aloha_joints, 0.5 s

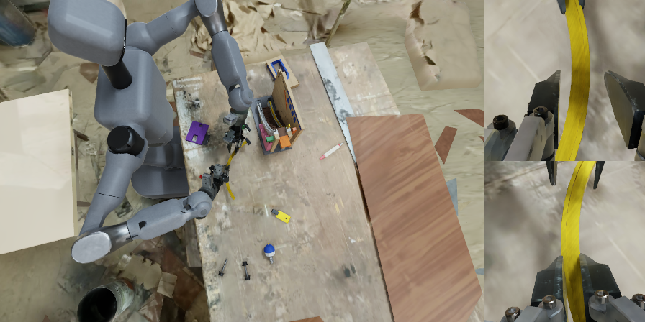R joints -144 18 92 122 38 -3 -42, 335 -244 48, 37 65 -66, 92 -33 20, 13. L joints -50 -81 90 -93 -62 8 38, 365 -182 67, -18 -51 -84, -80 57 -17, 32. Camera 379 -507 1088, 3 26 -96, 100 -8 1
[-0.865, -1.417, 1.569, -1.631, -1.082, 0.146, 0.669, 0.36, -2.521, 0.312, 1.606, 2.137, 0.659, -0.052, -0.727, 0.15]

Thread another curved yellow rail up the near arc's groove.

[-0.786, -1.421, 1.517, -1.618, -1.019, 0.195, 0.666, 0.35, -2.521, 0.312, 1.606, 2.137, 0.659, -0.052, -0.727, 0.00]
